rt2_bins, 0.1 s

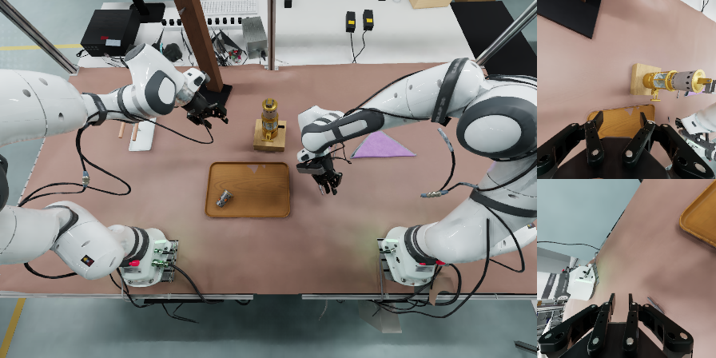R 213 -238 75, -66 -35 -67, 34 65 -68, 29. L 447 221 226, 1 -41 -91, 1 -91 41, 75. Camera -53 17 935, 35 1 -94, -1 -100 -1

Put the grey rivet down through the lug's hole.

0 130 130 127 139 129 136 174 128 128 128 128 128 128 38
